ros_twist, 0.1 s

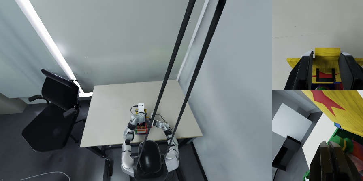R 368 -5 130, 40 91 -6, 52 -28 -80, 0. L 426 2 241, 81 -7 -59, -9 -100 -1, 28. Camera -77 75 1094, 65 -4 -76, -9 -100 -2

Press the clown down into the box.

right_twist: {linear: {x: 0.002, y: 0.002, z: 0.006}, angular: {x: 0.00, y: 0.00, z: 0.00}}
right_gripper: {position: 0.000}
left_twist: {linear: {x: 0.000, y: 0.000, z: 0.000}, angular: {x: 0.00, y: 0.00, z: 0.00}}
left_gripper: {position: 0.020}
